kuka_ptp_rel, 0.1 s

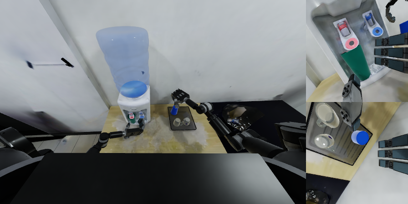R joints 121 -54 -111 -72 32 23 -21, 634 -263 187, -8 -33 -94, -97 22 1, 88, tips -109 -51 140, -141 -151 138, -115 -170 137, -90 -189 129. L joints -68 -78 -104 82 -81 -56 21, 470 206 72, 94 34 0, 33 -93 18, 78, tips -110 54 139, -133 142 137, -107 162 137, -82 180 129. Torso joints 105. Base. Camera 40 1 891, 66 0 -75, 0 -100 1

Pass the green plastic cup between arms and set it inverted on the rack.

R: GRIP(87.3)
L: PTP_REL {A1 -0.45, A2 0.25, A3 -0.08, A4 -0.41, A5 -0.06, A6 -0.25, A7 -0.07}
L: GRIP(77.3)
